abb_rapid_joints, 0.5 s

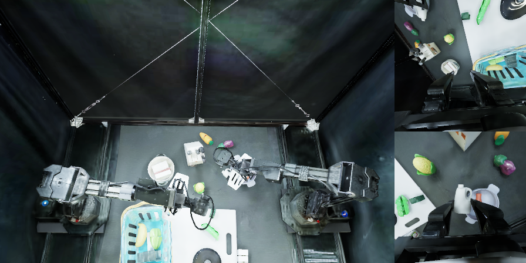R joints -21 -7 36 -5 45 15, 130 -152 94, 15 23 -96, 85 -52 1, 42. L joints -7 5 -8 14 90 10, 12 79 238, 24 -6 -97, -92 30 -25, 38. Camera -217 43 1210, 45 -4 -89, 0 -100 4
T_ROB_R: MoveAbsJ [-20.8,-6.5,35.7,-4.7,44.8,14.5], vmax, fine, tool0;
T_ROB_R: g_MoveTo 41.6;
T_ROB_L: MoveAbsJ [-7.2,5.3,-8.0,14.5,89.8,10.4], vmax, fine, tool0;
T_ROB_L: g_MoveTo 37.7;

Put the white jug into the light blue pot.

T_ROB_R: MoveAbsJ [-37.0,-13.4,41.2,2.6,47.5,-7.5], vmax, fine, tool0;
T_ROB_R: g_MoveTo 34.8;
T_ROB_L: g_MoveTo 38.9;
